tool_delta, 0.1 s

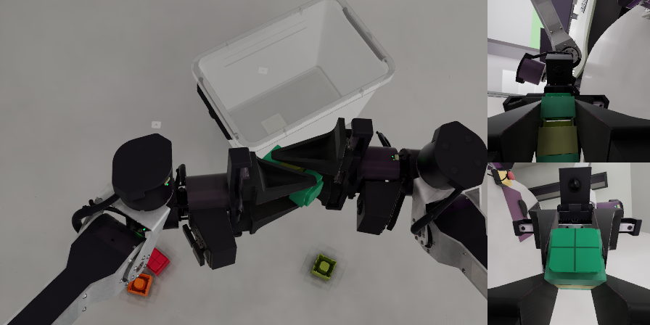R 42 616 266, -100 -6 4, 7 -98 18, 31. L 69 611 232, 99 9 14, -6 98 -19, 31. Camera 946, 0 92 40, 100 0 0

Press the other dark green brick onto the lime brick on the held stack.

R500500500500500500469 L494500499500500500469
